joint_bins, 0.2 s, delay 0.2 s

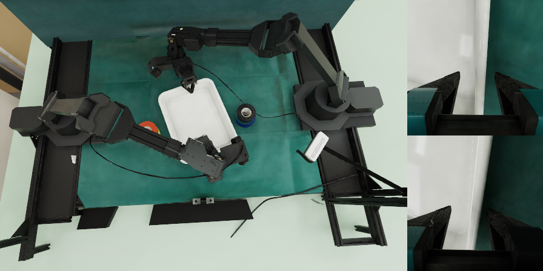R joints -19 49 -34 17 89 -40, 106 29 40, -36 -12 -93, 88 30 -38, 42. L joints -25 51 -39 16 93 -44, -165 -15 35, 35 12 -93, -88 -28 -37, 42. Camera -315 -11 807, 28 -1 -96, -6 -100 -1

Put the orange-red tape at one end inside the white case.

126 104 155 128 119 145 160 125 106 150 128 121 143 161
